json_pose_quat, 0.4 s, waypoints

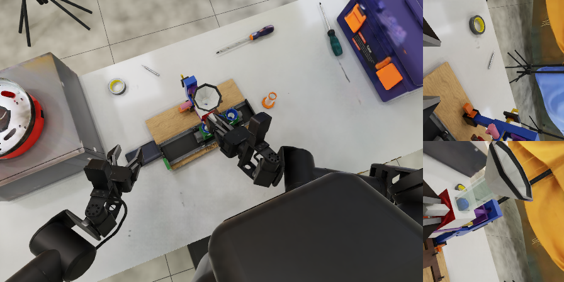R 333 -24 212, 87 35 -34, 18 -88 -45, 17. L 343 237 190, 75 -40 -53, -47 -88 0, 57. Camera 158 49 893, 18 -7 -98, -36 -93 0
{"right": {"position": [0.333, -0.024, 0.212], "rotation": [0.245, -0.817, 0.046, -0.520], "gripper": 0.017}, "left": {"position": [0.343, 0.237, 0.190], "rotation": [0.119, 0.848, -0.212, 0.471], "gripper": 0.057}}

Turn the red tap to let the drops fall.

{"right": {"position": [0.334, -0.020, 0.216], "rotation": [0.068, -0.832, -0.067, -0.547], "gripper": 0.016}, "left": {"position": [0.342, 0.237, 0.190], "rotation": [0.119, 0.848, -0.210, 0.471], "gripper": 0.058}}
